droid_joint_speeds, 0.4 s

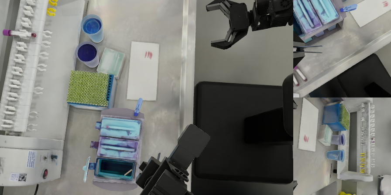R joints 71 -7 -6 -149 -8 2 5, 255 -229 132, 96 13 -25, 13 -99 -1, 107. L joints 81 116 86 -130 13 33 -80, 375 182 230, -1 -16 -99, -85 52 -8, 12. Camera 405 140 879, 1 -19 -98, -100 -6 0

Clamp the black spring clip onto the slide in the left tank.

[0.00, 0.00, 0.00, 0.00, 0.00, 0.00, 0.00, 0.00, -0.18, 0.19, -0.17, 0.09, -0.56, -0.26, -0.21, 0.93]
